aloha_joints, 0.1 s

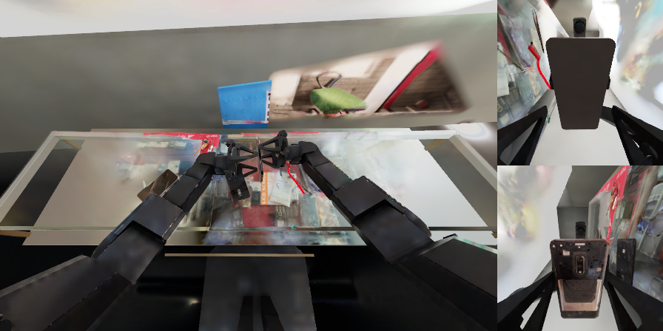R joints -26 13 34 -54 -116 18 71, 553 -14 134, 1 100 0, 0 0 -100, 72. L joints 19 -15 -32 64 114 -15 -68, 514 11 133, 1 -100 1, 1 1 100, 99. Torso joints 20. Base. Camera 217 23 611, 51 2 -86, 0 -100 -2
[0.328, -0.260, -0.560, 1.119, 1.989, -0.266, -1.190, 0.99, -0.448, 0.231, 0.595, -0.947, -2.023, 0.316, 1.234, 0.72, 0.020, 0.000, 0.000, 0.000]

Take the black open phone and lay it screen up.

[0.328, -0.251, -0.563, 1.119, 1.983, -0.264, -1.183, 1.00, -0.448, 0.231, 0.595, -0.947, -2.023, 0.316, 1.234, 0.31, 0.020, 0.000, 0.000, 0.000]
